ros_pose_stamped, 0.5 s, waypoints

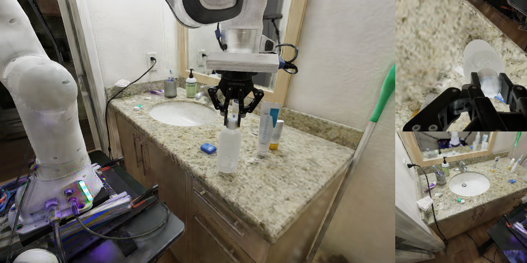R 334 -312 177, 0 0 -100, -50 87 0, 30. Camera -77 -568 386, 65 61 -45, 68 -73 1
pose: {position: {x: 0.3338, y: -0.3119, z: 0.1770}, orientation: {x: 0.258, y: -0.966, z: -0.002, w: 0.001}}
gripper: {position: 0.0304}

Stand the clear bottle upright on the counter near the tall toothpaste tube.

pose: {position: {x: 0.3412, y: -0.3192, z: 0.1667}, orientation: {x: 0.259, y: -0.966, z: -0.001, w: -0.001}}
gripper: {position: 0.0002}
